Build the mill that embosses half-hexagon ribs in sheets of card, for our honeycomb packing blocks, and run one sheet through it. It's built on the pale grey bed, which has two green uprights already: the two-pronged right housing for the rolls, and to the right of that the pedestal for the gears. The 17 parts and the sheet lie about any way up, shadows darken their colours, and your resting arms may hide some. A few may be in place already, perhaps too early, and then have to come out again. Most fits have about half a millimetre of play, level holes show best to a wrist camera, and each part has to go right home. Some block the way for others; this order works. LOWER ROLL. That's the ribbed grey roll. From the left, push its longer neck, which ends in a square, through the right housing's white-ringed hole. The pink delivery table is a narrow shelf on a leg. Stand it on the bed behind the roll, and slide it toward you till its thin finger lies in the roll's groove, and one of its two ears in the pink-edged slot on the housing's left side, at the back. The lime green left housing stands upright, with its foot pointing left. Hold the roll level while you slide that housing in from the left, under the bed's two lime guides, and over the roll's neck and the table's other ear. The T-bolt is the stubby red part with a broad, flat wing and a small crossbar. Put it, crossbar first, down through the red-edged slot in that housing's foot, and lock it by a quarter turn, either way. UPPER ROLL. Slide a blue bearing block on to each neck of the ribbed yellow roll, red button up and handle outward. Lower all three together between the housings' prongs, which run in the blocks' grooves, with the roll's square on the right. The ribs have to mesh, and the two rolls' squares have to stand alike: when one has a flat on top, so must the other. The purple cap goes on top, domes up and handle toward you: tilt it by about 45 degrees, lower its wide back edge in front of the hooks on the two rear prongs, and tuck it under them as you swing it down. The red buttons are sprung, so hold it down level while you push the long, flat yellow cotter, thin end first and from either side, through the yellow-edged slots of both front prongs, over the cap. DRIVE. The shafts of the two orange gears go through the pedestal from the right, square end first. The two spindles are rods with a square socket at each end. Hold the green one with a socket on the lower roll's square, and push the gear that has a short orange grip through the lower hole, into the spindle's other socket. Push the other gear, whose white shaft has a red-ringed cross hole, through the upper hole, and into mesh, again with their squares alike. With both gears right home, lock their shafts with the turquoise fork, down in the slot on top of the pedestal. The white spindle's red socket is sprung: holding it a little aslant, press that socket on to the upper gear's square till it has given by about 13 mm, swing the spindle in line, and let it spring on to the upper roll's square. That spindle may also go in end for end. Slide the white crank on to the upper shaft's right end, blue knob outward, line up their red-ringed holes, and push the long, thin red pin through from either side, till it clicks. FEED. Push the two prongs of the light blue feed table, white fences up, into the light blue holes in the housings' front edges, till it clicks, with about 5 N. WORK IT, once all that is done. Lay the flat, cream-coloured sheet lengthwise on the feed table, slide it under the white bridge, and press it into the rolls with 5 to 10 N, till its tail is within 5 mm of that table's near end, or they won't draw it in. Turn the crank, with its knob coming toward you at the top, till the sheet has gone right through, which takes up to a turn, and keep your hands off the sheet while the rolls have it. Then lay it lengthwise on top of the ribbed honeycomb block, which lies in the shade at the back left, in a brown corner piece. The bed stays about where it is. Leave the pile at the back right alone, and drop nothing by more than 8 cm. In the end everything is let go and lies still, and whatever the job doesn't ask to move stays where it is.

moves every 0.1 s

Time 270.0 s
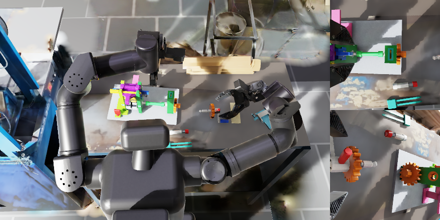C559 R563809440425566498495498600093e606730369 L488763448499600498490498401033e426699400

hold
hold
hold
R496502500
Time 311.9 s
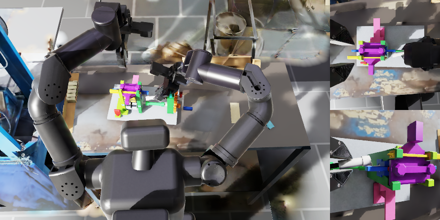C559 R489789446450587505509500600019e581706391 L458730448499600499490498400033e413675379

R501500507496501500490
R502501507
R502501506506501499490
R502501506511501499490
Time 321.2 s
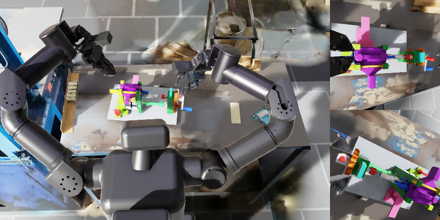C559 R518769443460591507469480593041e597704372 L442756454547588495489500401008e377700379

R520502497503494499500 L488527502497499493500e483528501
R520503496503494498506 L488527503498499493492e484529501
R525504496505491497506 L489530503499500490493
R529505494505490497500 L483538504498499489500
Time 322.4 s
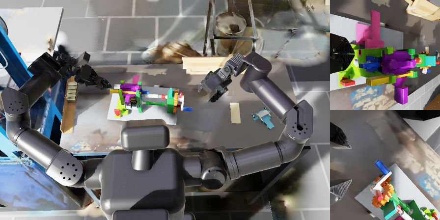C559 R547775437469595509435472571056e608718358 L434789459576565492489500401000e368728382

R533506495505489497507 L515532497498499492500e503529505
R534507494505488497506 L521525496498500493500
R531507496505491497505 L520518496498500494500
R532508495505491497507 L515514497499500497500
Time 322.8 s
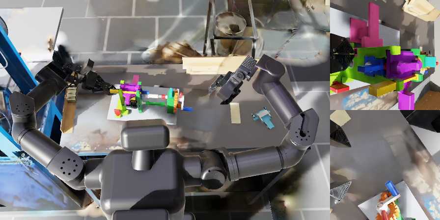C559 R560777435472595511423471557062e610722355 L440797458581558492490500400000e369736383

R534508494505488496506 L510510497
R531507495504490497500 L509507498
R531507495504490497507 L505505498
R535508494505489496506 L502503499
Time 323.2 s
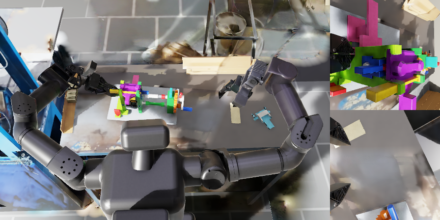C559 R573780433476596513413472541069e611724353 L443799458582557492490500401000e370737384

R531507495505491497505
R530506496505490497507
R533507495505488496505
R531506495504490497500
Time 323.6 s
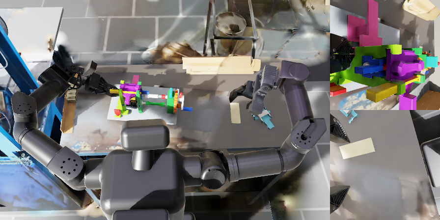C559 R586783431478596517406475524076e611725353 L443799458582557491490499401000e370737384

R525505496504492498500
R523504497504492497500
R523504496504492497500
R523503496504492498500
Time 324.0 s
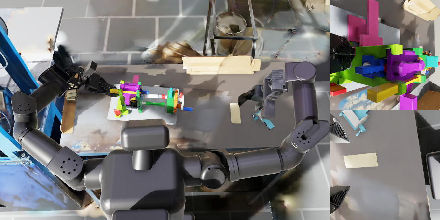C559 R596786429480596519403478512077e611723353 L443799458582557491490499401000e370737384

R519503497503493498500
R519496498504493497500e497474491
R519495497504493497500e499482490
R516497498503494498500
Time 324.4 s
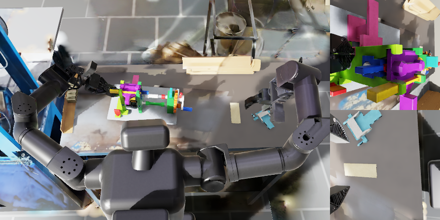C559 R604787428482596521402481503077e610717350 L443799458582557491490499401000e370737384

R513499498503494499500
R512502497503494499500
R515503496503492498500
R518503496504491498500
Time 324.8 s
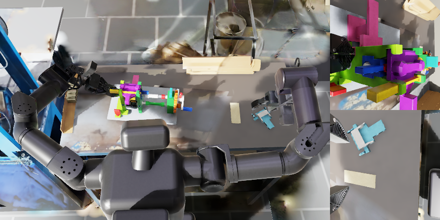C559 R612788427483596523402484492077e611718346 L443799458582557491490499401000e370737384

R518503496504491498500
R516503497505491498500
R521505499506489497500e497471476
R536507493506489495500
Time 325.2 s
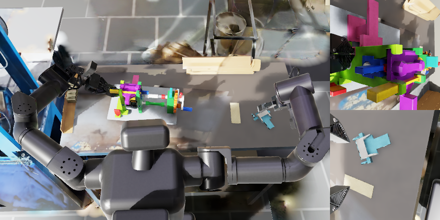C559 R620790427483594529403489476077e612717339 L443799458582557491490499401000e370737384

R534511489503491495500
R523521494503489496500
R516527501504488496500
R511526500503491497500
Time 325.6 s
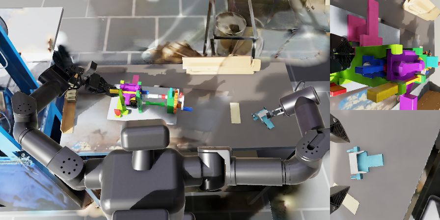C559 R629798426484593532408497461077e611713335 L443799458582557491490499401000e370737384

R504521502502494498500
R500517504502495499500
R496515505501496499500
R498513503501497499500
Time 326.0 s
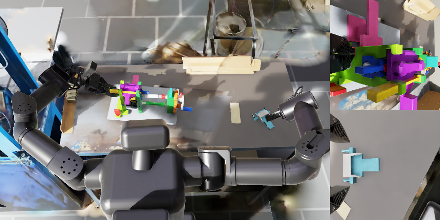C559 R630804428484593533411501455077e612715335 L443799458582557491490499401000e370737384

R496511503501497500500
R497509501
R497508502
R498508502
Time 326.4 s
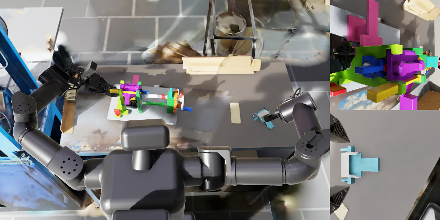C559 R629807429484593534411501453077e612717336 L443799458582557491490499401000e370737384

R498509502
R498508502
R498506501
R499503500
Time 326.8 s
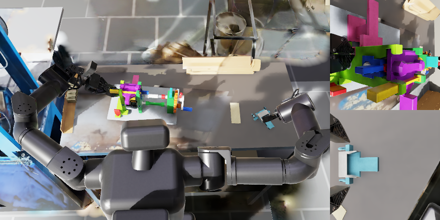C559 R629809430483593534412501453077e612718337 L443799458582557491490499401000e370737384

hold
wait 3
R499505501
R499508502
R497512503
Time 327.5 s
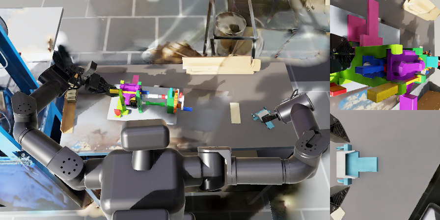C559 R628811430483593533412501453077e612719337 L443799458582557491490499401000e370737384

R497513503501499500500
R498510502
R499508501
R499507503
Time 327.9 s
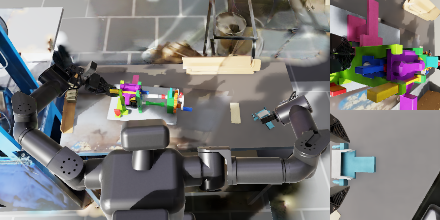C559 R628815431483593534412501453077e613721338 L443799458582557491490499401000e370737384

R498508503
R498507503
R498507503
R499507503
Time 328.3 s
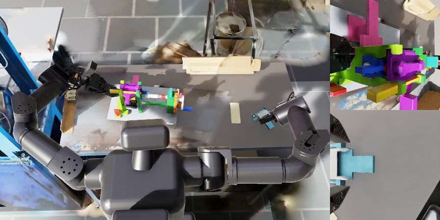C559 R627818432483592534412501452077e613723339 L443799458582557491490499401000e370737384

R499505502
R500502501500501500467
R500500500500501500467
R499499500500500500474
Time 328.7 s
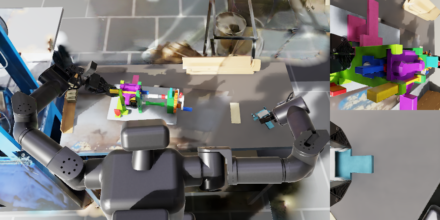C559 R627819433483592534412501453058e613724340 L443799458582557491490499401000e370737384

R500499500500500500487
R500500500500500500486
R500500500500500500486
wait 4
L502500499
L503500499
L504499499
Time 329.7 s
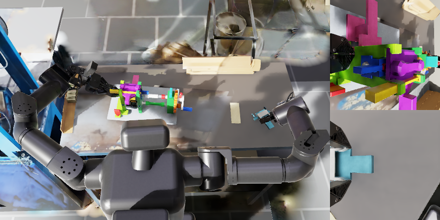C559 R627819433483592534412501453058e613724340 L444799457582557491490500401000e370737384

L504499500
L504499500
L504499500
L504499500
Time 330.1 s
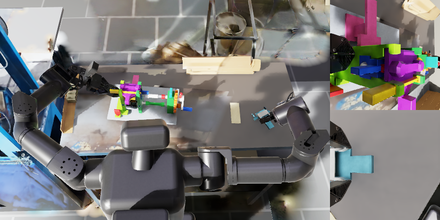C559 R627819433483592534412501453058e613724340 L445800457582557492490499400000e370737384

L505498499
L505498499
L503498499
L503498499
L503498499
L503498499
L503498499
L503498499
L503498499
R499490500 L496494500
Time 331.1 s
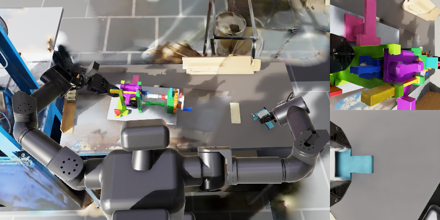C559 R627819432483593534412501453058e613724340 L446800457581558491490499400000e370737384

R498481500 L489489500
R486478498500501500490 L479482503
R474481493500502500490 L472478505
R468483491500502500490 L471477505
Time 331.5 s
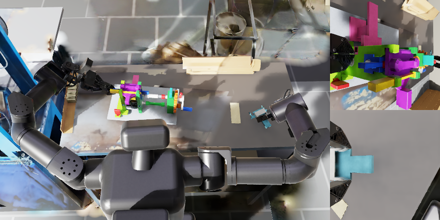C559 R620812430484593533410500455058e612719337 L438794458581557490489499401000e368735383

R469487490500502499490 L473479505
R467490490500502500490 L474479505
R466492489499503500490 L474479504
R479494494 L483486503
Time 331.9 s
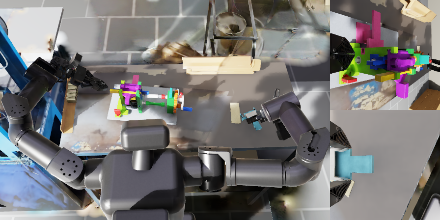C559 R607809426485593533409500459058e611715333 L428787459581558491490499401000e367733381

R478493495501501500490e497491496 L487489503
R472493492500503500490e497489495 L486488502
R466493488499502499490 L483485503
R479496493 L489489502e498503497
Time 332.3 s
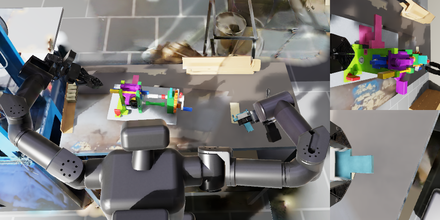C559 R596807422487594533407500463058e611712332 L423783460581558491490499401000e367733381

R479495494500501500490 L492492502e498503498
R472493491500503500490 L493496500
R465492489500503500490 L492496500
R480494495 L495496500
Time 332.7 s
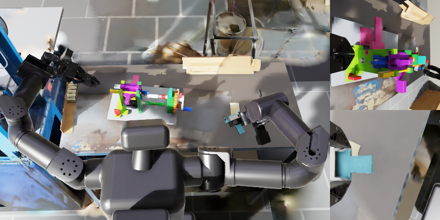C559 R586805419488594533406499466058e610711331 L420782460581558491490499401000e367733381

R480495494500501499490 L498497500
R472494491500503499490 L500498500
R464494489499502500490 L500498500
R479496494 L499498500
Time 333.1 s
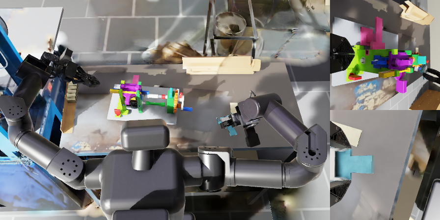C559 R575803415490594532405500470058e610710332 L420781460581558491490499401000e367733381

R478497494500501500490e498494503 L499498500
R471495491500503500490 L500498500
R466495487499503500490
R479497493
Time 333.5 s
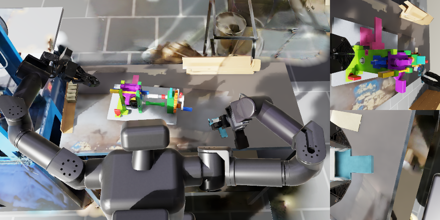C559 R565801412491594532404500474058e610709334 L420781460581557491490499401000e367733381

R478497493499501500490
R470496492499503500490
R463496489499503500490
R477498493
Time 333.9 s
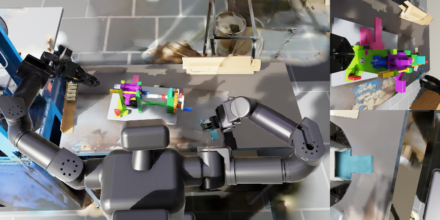C559 R554799409493595531402500478058e610711338 L420781460581557491490500401000e367733381

R476499494500501500490
R469497496500503500490
R461498492499502501490
R475500495
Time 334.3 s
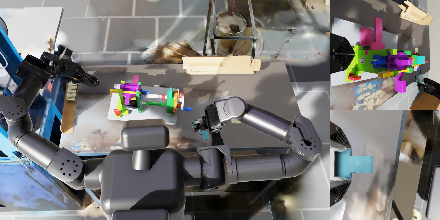C559 R543798407495595532402501481058e611716345 L420781460581557491490499401000e367733381

R477502496498501502490
R475500500
R472501497498501499490
R473502497498502498490
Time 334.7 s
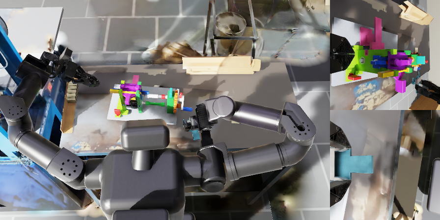C559 R533797408494595531401499485058e606707354 L420781460581557491490499401000e367733381

R470502500499502499490
R466502502499502499490
R464502503499502499490
R478503502
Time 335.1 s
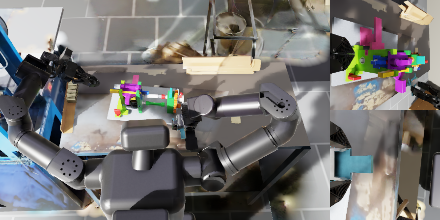C559 R520797409496595530401499489058e593694368 L420781460581557491490499401000e367733381

R478503502499501499490
R470501505499503500490
R463500507499502499490e463492534
R476501504e478498522
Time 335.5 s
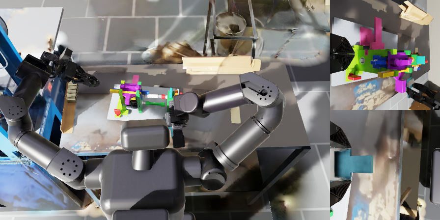C559 R509797411498596529400500492058e581690378 L420781460581557491490499401000e367733381

R476502504500502500490
R470501506499504500490
R463501507499503500490
R476501505
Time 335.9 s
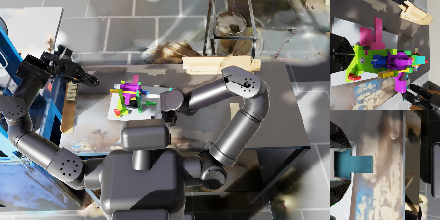C559 R498798413499596528400500497058e570689387 L420781460581557491490499401000e367733381

R477501504500501500490
R470501506500503500490
R462500507500503500490
R476501504
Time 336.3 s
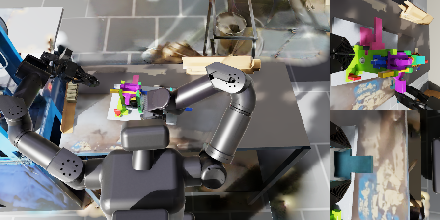C559 R486798415500596528400500500058e559689392 L420781460581557491490499401000e367733381

R476501505499502500490
R470501506499503500490
R462500507500503500490
R476500503
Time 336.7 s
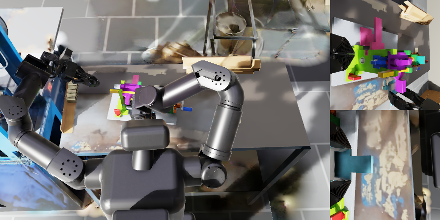C559 R475798417501596527400500504058e548692397 L420781460581557491490499401000e367733381

R476501504499502500490e484516513
R472501507499503500490e480521515
R466502506498503501490
R477501503
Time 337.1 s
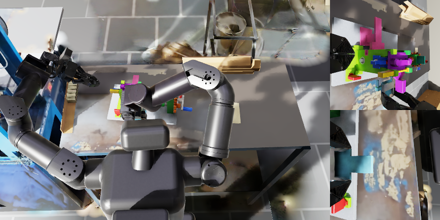C559 R465798420502597526400500507058e541697401 L420781460581557491490499401000e367733381

R483501505500502500490
R485502506e491518509
R485502506e493521510
R487504503
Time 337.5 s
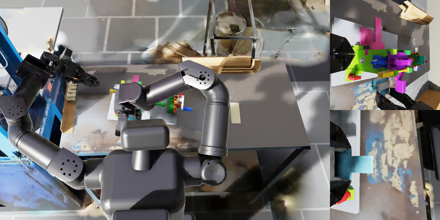C559 R459799423503596526400501509058e537702403 L420781460581557491490499401000e367733381

R490502503499501500490
R493501503 Le501495501
R496501503e502514506 Le501495501
R499502505e506517507
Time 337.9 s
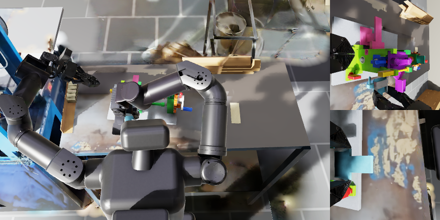C559 R457799424504596527400501509058e535705405 L420781460582557491490499401000e367732381

R500503505
R500502506
R500501504
Re503506502
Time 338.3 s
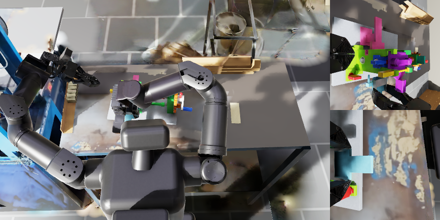C559 R457800426503596526400501509058e536708406 L420781460581557491490499401000e367732381

Re503506502
hold
hold
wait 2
R501499502
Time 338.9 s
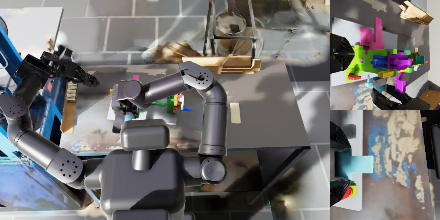C559 R457800426503597526400501509058e537709406 L420781460582557491490499401000e367732381

R501499504501501500490
R500500505
R500500504e504510503
R500500504e505513504
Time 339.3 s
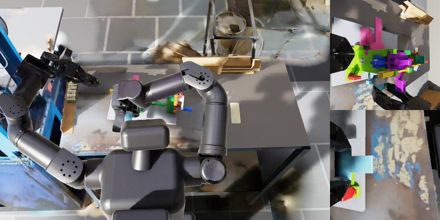C559 R457799428504596527401501510058e537711407 L420781460582557491490499401000e367732381

R500501503
R500500505
R500500506
R501500509
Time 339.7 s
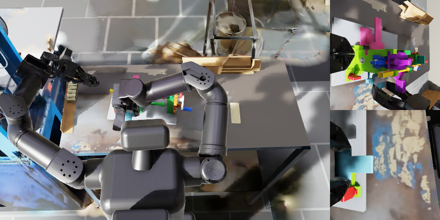C559 R457800429504596526400501510058e538713407 L420781460582557491490499401000e367732381

R501499511e504510503
R501499511e505512503
R500499510
R500499507
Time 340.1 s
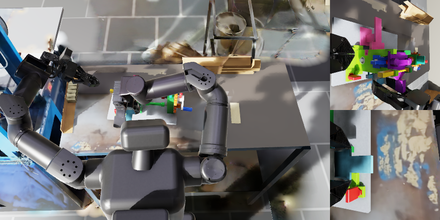C559 R458800433504596526401501510058e539716408 L420781460582557491490499401000e367732381

R500499506
R500499506
R500499506e503509502
R501499506e504510502
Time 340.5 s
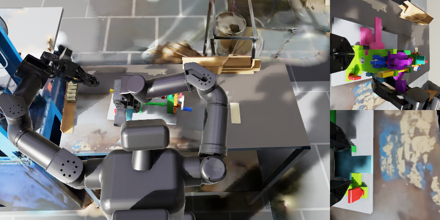C559 R458800434504596526400501510058e539718408 L420781460582557491490499401000e367732381

R500499506
R500499506
R500499505
R500499505
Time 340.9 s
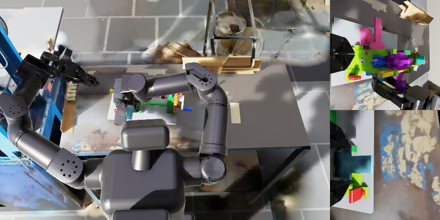C559 R458800435503597525400501510058e539719409 L420781460582557491490499401000e367732381

R500499505
R500499505
R500499505
R500499505
R500499505
R500499505
R500499503
R500499501500500500490
R500499501500500500520
R500499501500500500520
R500499501500500500517
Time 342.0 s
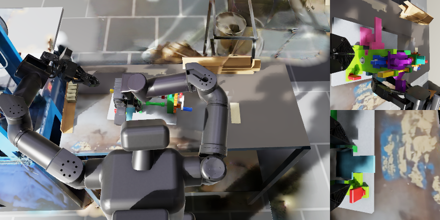C559 R458800435503597525400501510073e539719409 L420781460582557491490499401000e367732381

R500500500500500500507
hold
hold
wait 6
R500490498
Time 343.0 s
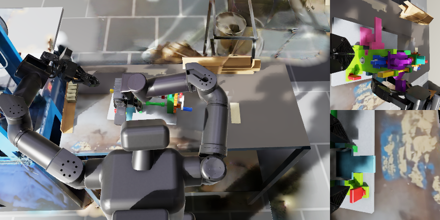C559 R458799435504597525400501510076e540718408 L420781460582557491490499401000e367732381

R500481495
R498460496
R498446497
R497438498
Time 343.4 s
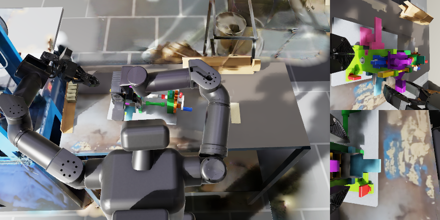C559 R458784432504597524400502510076e541712407 L420781460582557491490499401000e367732381

R497438497500500501500
R511455496499500501500
R524473497e527475488
R530485496499500501500e530477487
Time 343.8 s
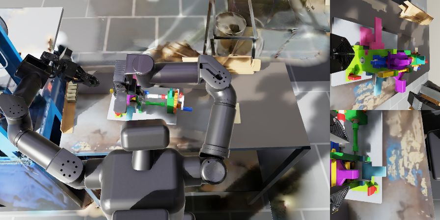C559 R464769430503598522400501510076e547704404 L420781460582557491490499401000e367732381

R533492500
R535501501500499500500
R537506500
R524504500e521493490
